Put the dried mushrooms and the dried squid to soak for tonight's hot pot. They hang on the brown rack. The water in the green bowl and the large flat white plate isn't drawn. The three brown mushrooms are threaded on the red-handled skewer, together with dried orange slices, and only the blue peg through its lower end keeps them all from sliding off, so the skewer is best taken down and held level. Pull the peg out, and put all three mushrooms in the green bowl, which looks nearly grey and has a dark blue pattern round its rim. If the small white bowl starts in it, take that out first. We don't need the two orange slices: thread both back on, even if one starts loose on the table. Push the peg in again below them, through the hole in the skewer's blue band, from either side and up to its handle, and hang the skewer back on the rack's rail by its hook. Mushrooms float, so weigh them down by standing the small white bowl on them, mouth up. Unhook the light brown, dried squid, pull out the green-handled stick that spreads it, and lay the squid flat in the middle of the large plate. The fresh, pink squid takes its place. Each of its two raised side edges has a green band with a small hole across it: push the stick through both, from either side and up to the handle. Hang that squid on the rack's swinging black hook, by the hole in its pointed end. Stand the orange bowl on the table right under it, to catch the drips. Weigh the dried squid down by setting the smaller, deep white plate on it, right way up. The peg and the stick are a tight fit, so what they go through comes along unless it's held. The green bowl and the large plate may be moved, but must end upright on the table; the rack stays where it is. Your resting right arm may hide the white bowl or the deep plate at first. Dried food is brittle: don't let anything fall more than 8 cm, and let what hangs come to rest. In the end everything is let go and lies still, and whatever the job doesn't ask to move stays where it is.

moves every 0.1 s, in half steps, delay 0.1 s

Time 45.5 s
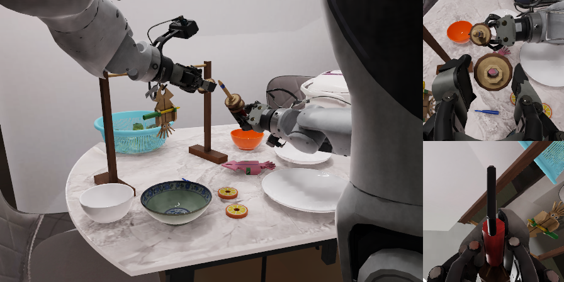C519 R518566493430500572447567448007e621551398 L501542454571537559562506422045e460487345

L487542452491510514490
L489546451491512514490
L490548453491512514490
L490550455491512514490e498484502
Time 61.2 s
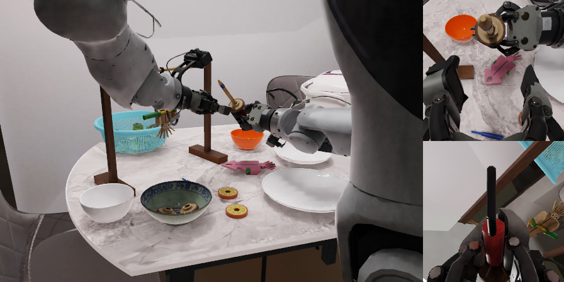C519 R518566493430500572447567448007e621551398 L509557470568533565569502427068e466495362

L544502550507500492500e526536535
L541508540e525532531
L536510535
L521508522
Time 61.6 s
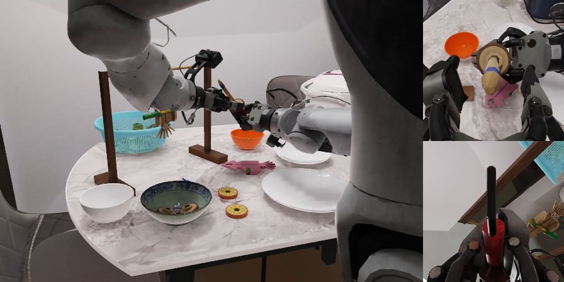C519 R518566493430500572447567448007e621551398 L518557479570527566568502427068e470500368

L511504512
L502502508
L503502505
L501500504500498500466
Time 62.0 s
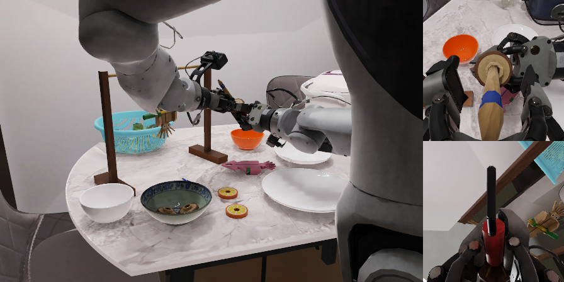C519 R518566493430500572447567448007e621551398 L520558481570527566568502427068e472502371

L498500502500498500466
L500498500502500500477
L498500500502500500491
L498500500500500500491
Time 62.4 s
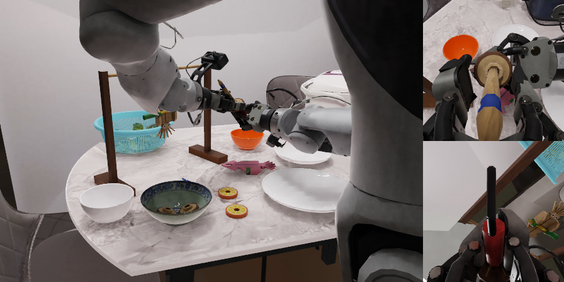C519 R518566493430500572447567449007e621551398 L520558481570526567569502427044e472502371

L500500500500500500491
L488480490
L475462479
L465446471
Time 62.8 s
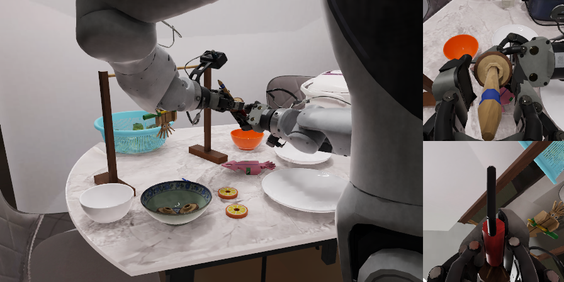C519 R518566492430500571447567448007e621551398 L519556480570526567569502427044e471501369

L464440467
L462438465
L462438465
L462438467
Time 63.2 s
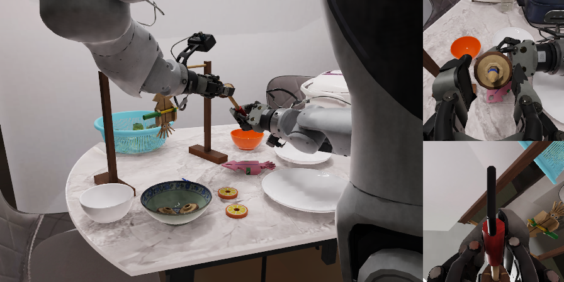C519 R518566492430500572447567448007e621551398 L512546473570526567569502427044e465494360

L464438467
L462458459497494503490e483478440
L461478451493490506490e485482432
L464506446489486504490
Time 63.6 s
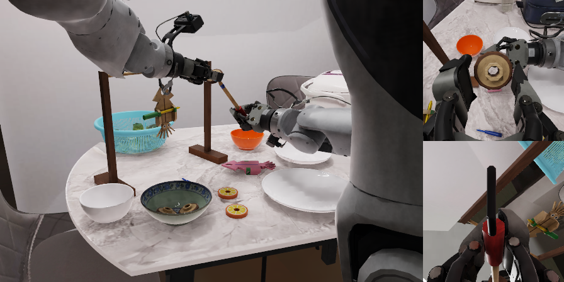C519 R518566493430500572447567448007e621551398 L504536465568529568571501429044e461488350

L470524447485484505490
L474540446481482508490
L477542450481482508490
L480546453481480508490
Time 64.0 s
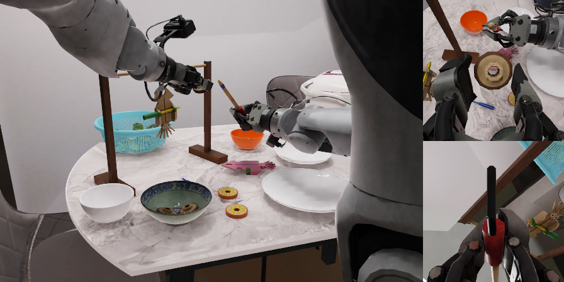C519 R518566493430500572447567448007e621551398 L497542455557540572579498439044e460485337

L480550457481480508490
L485554458481480508490
L485556458481480508490
L491560457479482507490
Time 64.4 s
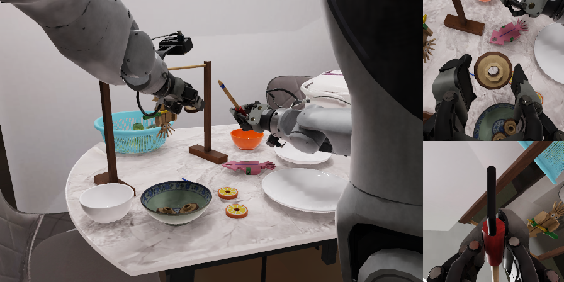C519 R518566493430500572447567448007e621551398 L492553446542553573588496452044e460484329

L489560459479480507490e505516474
L489560459481480506490e505518476
L489558459481480506490
L487558460481480508490
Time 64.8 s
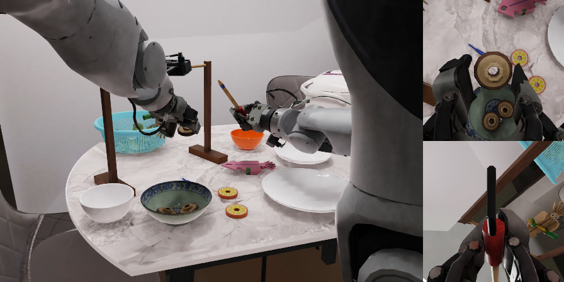C519 R518566493430500572447567448007e621551398 L489565439528566570594495467044e461486325

L489558459481482506490
L488560455479482507490
L486558456479480509490
L491558459481480506490
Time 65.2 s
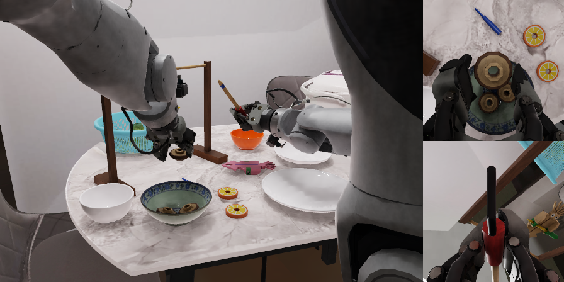C519 R518566493430500572447567448007e621551398 L485577430513577563598498482044e461488324

L494560462481482506490
L499538478488490503490
L504536491494498501490e503522505
L497542495497498503490e504528507
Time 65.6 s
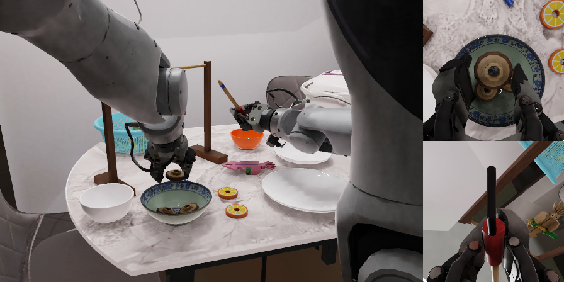C519 R518566493430500572447567448007e621551398 L483586425504583556600501493044e461490325

L500546492
L500528498
L500522500
L500522500
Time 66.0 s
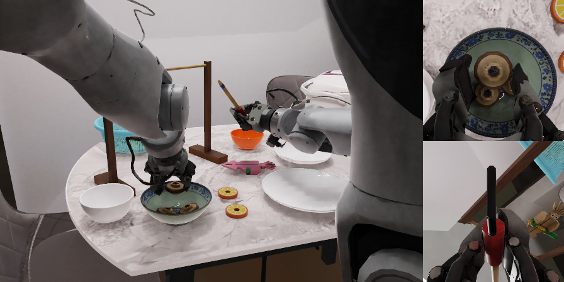C519 R518566493430500572447567448007e621551398 L483593424502584554600501494044e462494327

L502524498
L502520498
L502516500
L502516500
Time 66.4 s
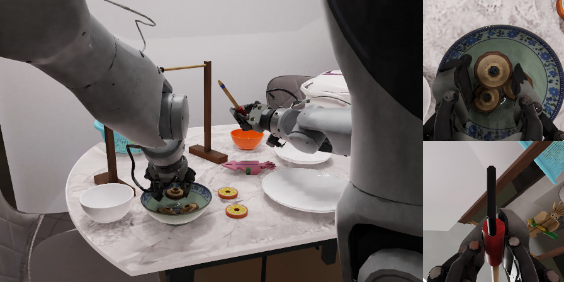C519 R518566493430500572447567448007e621551398 L483597424502584554600501494044e462496328

L502516500
L502516500
L502510500
L502506500
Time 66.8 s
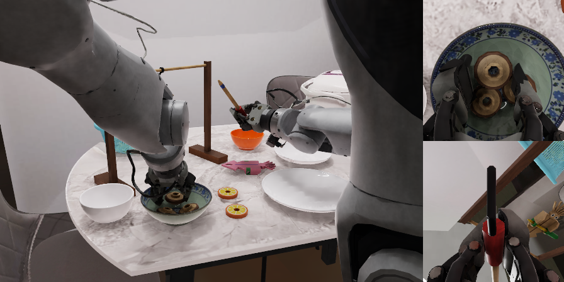C519 R518566493430500572447567448007e621551398 L483599424502584554600501494044e462497329

hold
hold
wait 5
R500500500505500495493 L500500500500498500514
R500500500512500489493 L500500500500498500512
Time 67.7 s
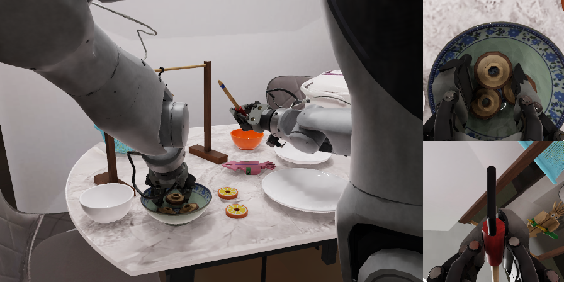C519 R518566493430500572447568449007e622551398 L483600424502584554600501494045e462497329

R498498498515500486493 L502482500500500500509
R498500498515500484493 L502464500
R498500498515498483493 L497442503
R498500498515498484493e514504517 L495430505
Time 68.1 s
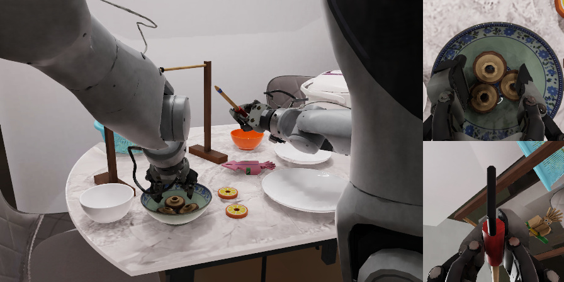C519 R518566493430500572454578456007e623552399 L484596423503584554600501493055e462496328

R498498500517500484493 L503450512498506502517
R498500498517500484493 L511474514497514503517
R498502498515498484493 L524488517493524504511
R498502498515498483493 L527490521489530506500
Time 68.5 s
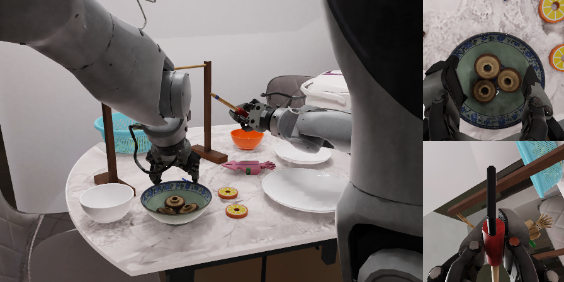C519 R518565493430499572464587466007e625552402 L486588425506586551599502486070e461492328

R500502498515500483493 L528492527489532506500
R498498498515500484493 L528494527491532506500e499508543
R498500498517498484493 L530498526490530508500e502510547
R498500498517498484493 L535500527489530506500
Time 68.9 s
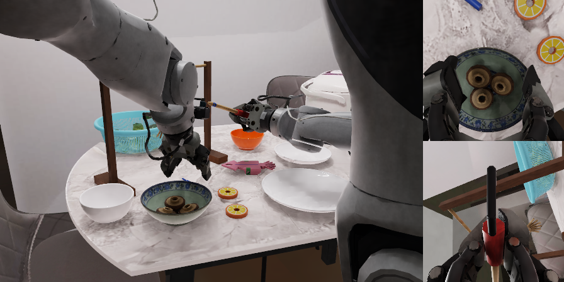C519 R518565493430500572475594476007e626552404 L493588428513590541593503463072e461492337

R500502498508500490493 L539500530491532506500
L536500535491530508500
L535506531491528506500
L528508527493524504500
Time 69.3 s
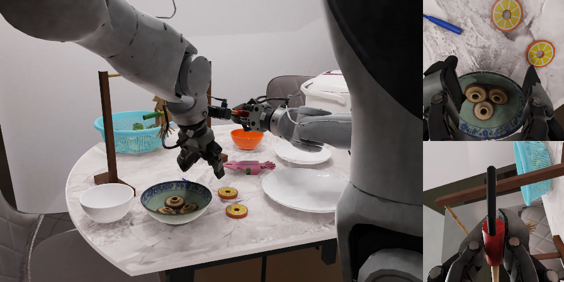C519 R518565493430500572480596481007e627553405 L501588434518593531582503442072e462493349

L521508520493518506500
L511504512497510505500
L508504510497508503500
L506508509497510503500
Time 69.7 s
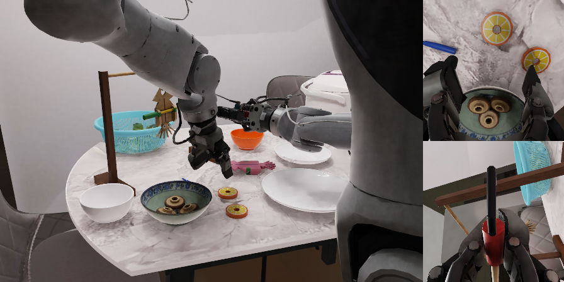C519 R518565492430500572480596481007e627553405 L506590437519595525574502433072e464494358

L508508510497510503500
L506508509497508503500
L504506509498506502500e507510513
L504506509498506502500e507510513
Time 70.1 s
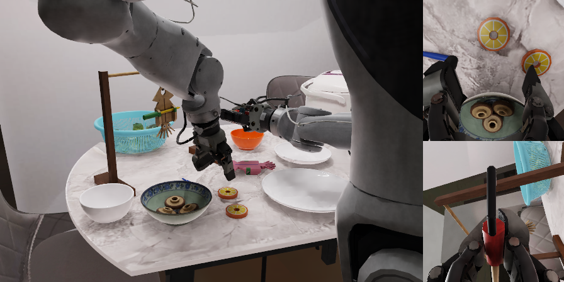C519 R518566492430500572480596481007e627553405 L508592438520596521569502428072e466495362

L508508509496508501500
L505504505
hold
hold
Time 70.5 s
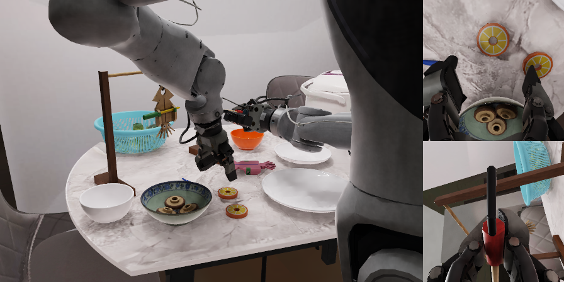C519 R518566492430500572480596481007e627553405 L509593440520596519566501425072e467496364

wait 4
L505518505
L510534510
L517542511
L515538511
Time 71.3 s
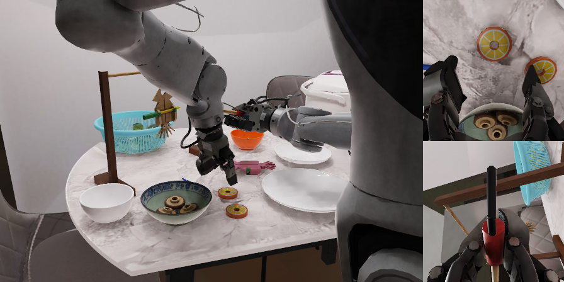C519 R518566492430500572480596481007e627553405 L509596441520596519566501425072e468498366

L512530510
L509518504
L507514503
L507516505
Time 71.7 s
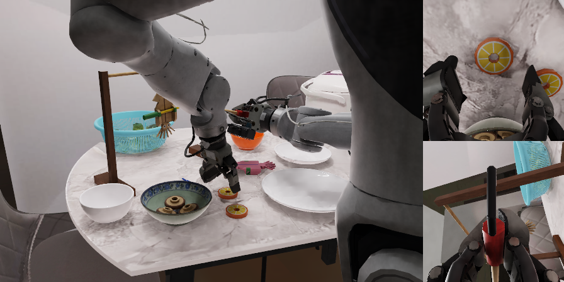C519 R518566492430500572480596481007e627553405 L511602442520596518566501425072e471501369

L507516505
L507514505
L507514505
L507514505
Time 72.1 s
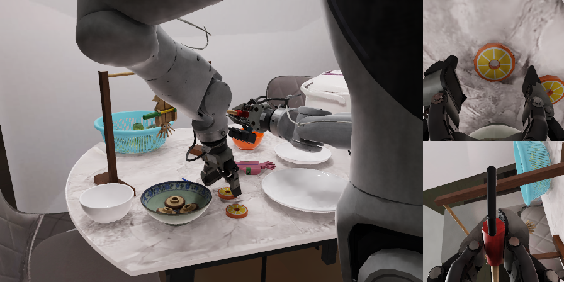C519 R518566492430500572480596481007e627553405 L512605443520596518566501425072e472503370

L507512505
L505506503502500500465
L504502501502500500465e501510494
L502502500500500500476
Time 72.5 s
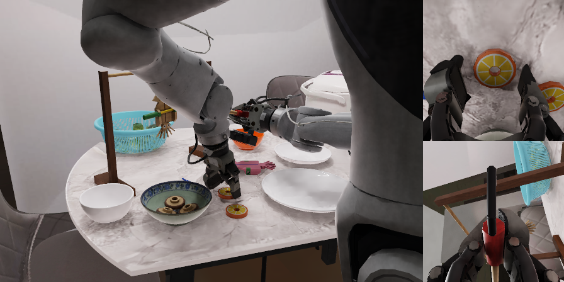C519 R518566492430500572480596481007e627553405 L513607444520596519567501425054e473504371

L504500499500500500490
L502500500500500500490
L502500500500500500490
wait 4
L502472500503500497490
L502444498505500495490
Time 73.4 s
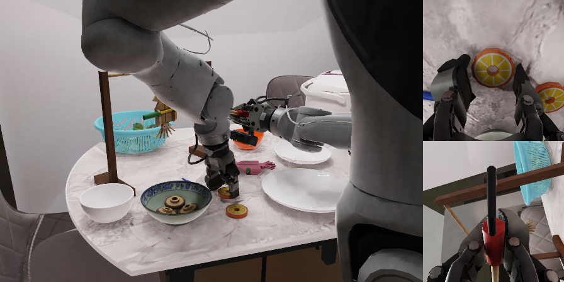C519 R518566492430500572480596481007e627553405 L513606443520596519567501425047e472505369

L498446498515500484490
L500466498524500476490
L491484488525498474490
L493488487525500472490
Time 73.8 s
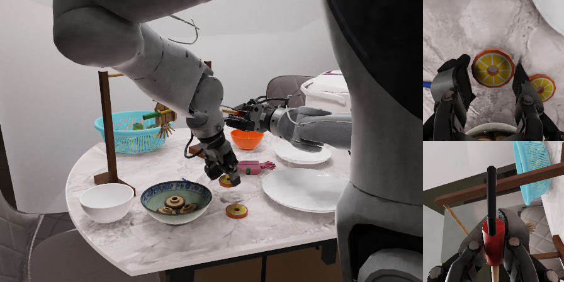C519 R518566492430500572480596481007e627553405 L514597443532590531566502425047e468502360

L486486491525500472490
L483484498525498472490e496518444
L474478502525496472490e500520451
L475474506525498472490
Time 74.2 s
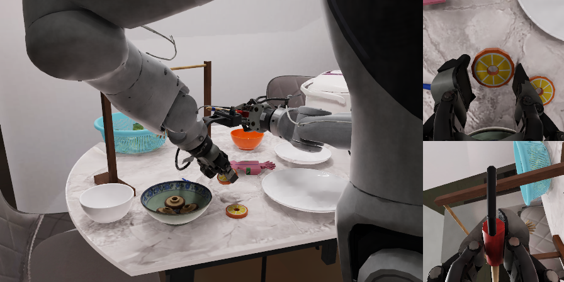C519 R518566492430500572480596481007e627553405 L513594442547576544566502425047e465504350

L470468511525498474490
L468464513523498475490
L465456516523498473490
L463450520525498472490
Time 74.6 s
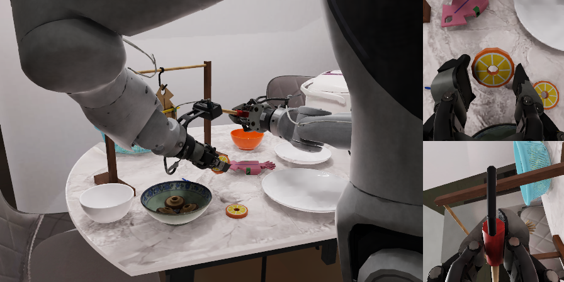C519 R518566492430500572480596481007e627553405 L508586444563553558567502426047e466507344

L460446523525498474490
L460444525525498474490
L455440526525498474490
L453438527525498472490
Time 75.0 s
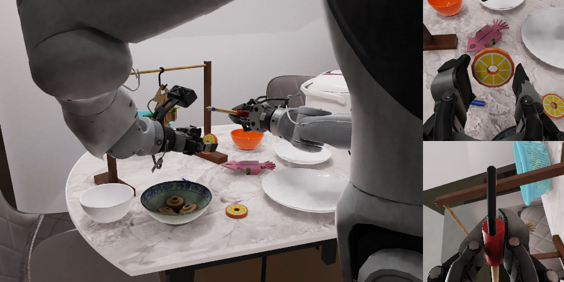C519 R518566492430500572480596481007e627553405 L500574449571527566568502426047e467509346

L446436526525498472490
L444440524525498474490
L464468514514498487490
L487494507
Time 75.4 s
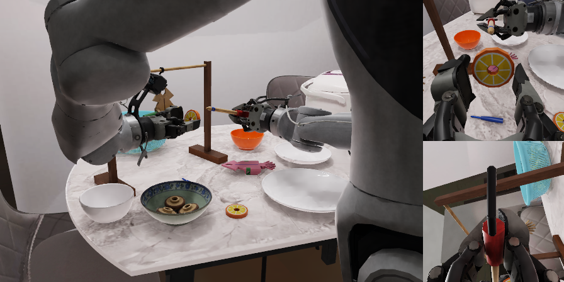C519 R518566492430500572480596481007e627553405 L491561453573502568568502427047e470512353

hold
hold
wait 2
L510486506
L519474512502498500490
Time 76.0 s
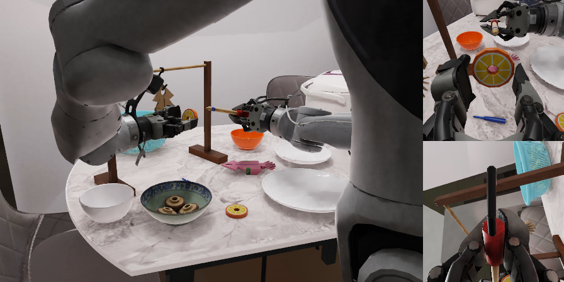C519 R518566492430500572480596481007e627553405 L490561453573502569569502427047e470512354

L524464517
L524466517504498499490
L522476518
L518490517
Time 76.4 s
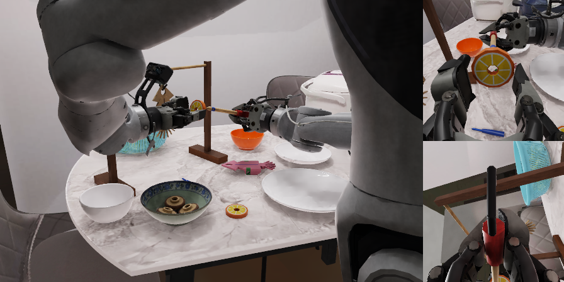C519 R518566492430500572480596481007e627553405 L495556457572500570569502428047e469511352

L516498519e500492518
L519502520e501492522
L521508520
L521508520
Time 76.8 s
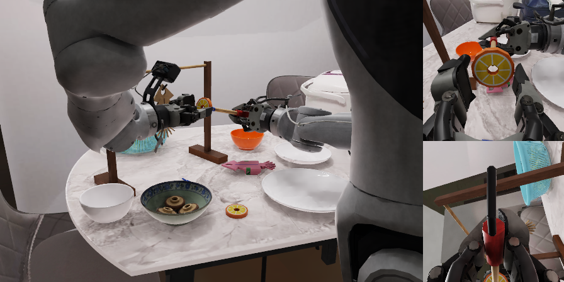C519 R518566492430500572480596481007e627553405 L499556460572500570570503428047e469510355

L524508526
L524510526
L524510524
L511506514
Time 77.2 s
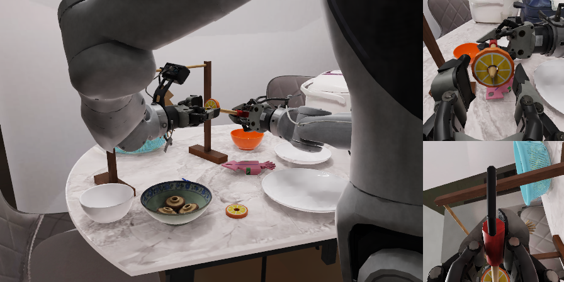C519 R518566492430500572480596481007e627553405 L504557465572500569569503428047e471512359

L508504510
L508504510
L513504512
L511504512
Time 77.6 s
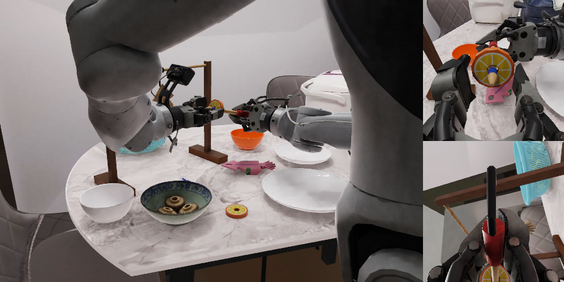C519 R518566492430500572480596481007e627553405 L506558467572500569569503428047e473512361

L508504510e503496514
L508504510e503494514
L508504510
L504502507
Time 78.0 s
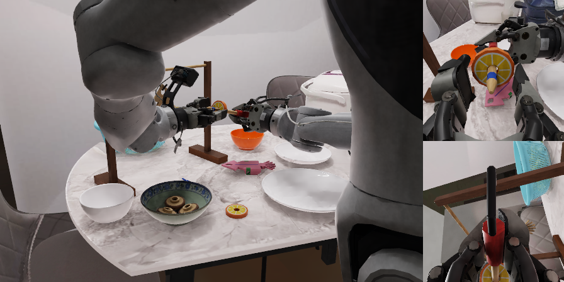C519 R518566492430500572480596481007e627553405 L508559469572500570569503428047e474512363

hold
hold
hold
hold
L500498500500498500521
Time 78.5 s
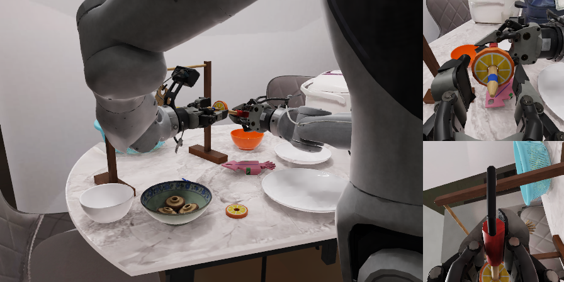C519 R518566492430500572480596481007e627553405 L508559470572500570570503428047e474513364

L500498500500498500521
L500500500500500500515
hold
hold
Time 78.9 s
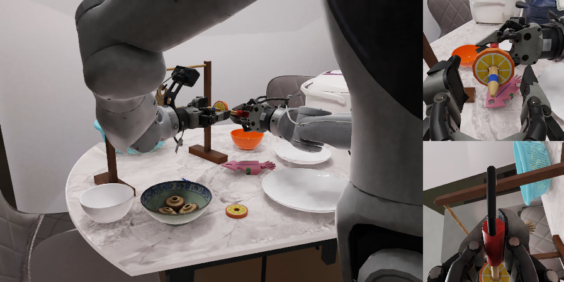C519 R518566492430500572480596481007e627553405 L508559470571500570570503429066e474512363

hold
hold
L484494485
L469488468
L455484461
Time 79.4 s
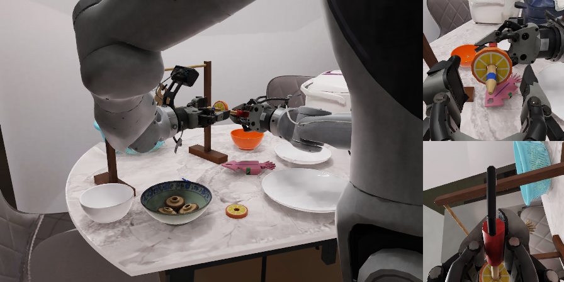C519 R518566492430500572480596481007e627553405 L508559469572500570570503428066e473512363

L457482460
L456482458
L456482458
L478500466496504509506
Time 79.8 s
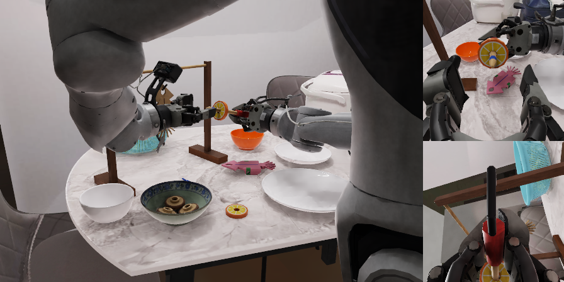C519 R518566492430500572480596481007e627553405 L498555459571500570570503429066e468508355

L500516473489506517506
L514528470485510526500
L515532464484512530500
L516534462484514532500
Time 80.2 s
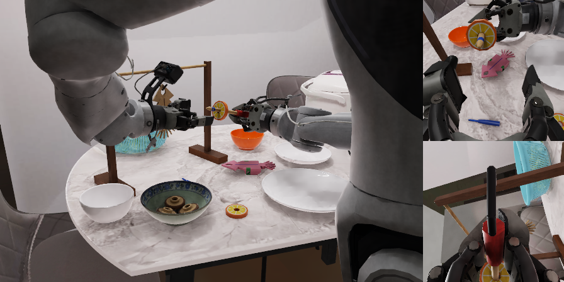C519 R518566492430500572480596481007e627553405 L498560453574516565565506425072e465503350

L516534462484514532500
L517534464482514532500e486458493
L517532464482514532500e489458496
L516532462484514532500
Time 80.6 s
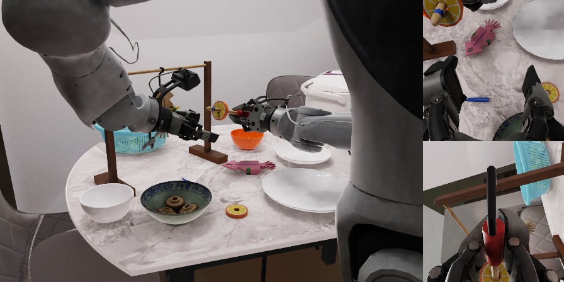C519 R518566492430500572480596481007e627553405 L502568445573541554556510417072e462496347

L514532462484514532500
L516534462482514532500
L519532463482514532500
L518532461484514530500
